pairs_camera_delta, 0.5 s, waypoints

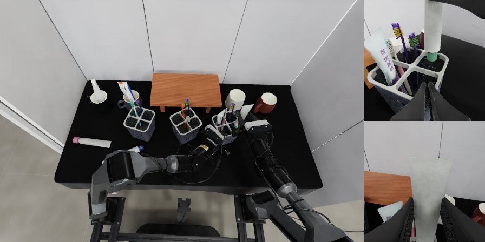R 245 -23 752, -17 -81 57, 99 -16 6, 31. L 178 61 825, 67 -41 62, 70 63 -34, 2. Camera 883, 2 -50 -87

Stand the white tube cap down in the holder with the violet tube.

R: position x=-3 y=+30 z=+50 rotation rx=-0.8 ry=-2.2 rz=+0.7 grip=-31 | L: position x=+0 y=+5 z=+4 rotation rx=-1.2 ry=-0.6 rz=+0.6 grip=+1
